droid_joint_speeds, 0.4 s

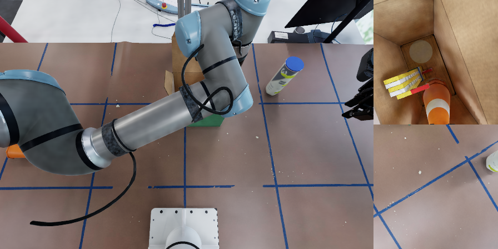R joints 70 -87 134 -116 131 -30, 409 -508 320, 0 0 -100, 86 -52 0, 41. L joints -38 -172 -61 -77 -115 -131, 538 -142 262, 1 0 -100, 93 -37 1, 22. Camera 188 -8 796, 35 -1 -94, -2 -100 1

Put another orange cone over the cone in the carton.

[0.00, 0.00, 0.00, 0.00, 0.00, 0.00, 0.54, 0.03, 0.02, 0.06, -0.09, 0.02, -0.02, 1.00]
